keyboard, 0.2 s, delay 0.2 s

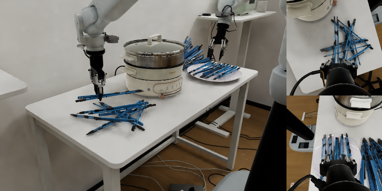R 402 382 1384, -20 93 -31, -73 6 68, 52. L -170 410 915, 1 100 -3, 49 -3 -87, 23. Camera 483, 0 40 92, 100 0 0

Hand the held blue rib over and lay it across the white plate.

R> a16 r29 s29 i1 j2 L> d40 r28 w2 q1 x23
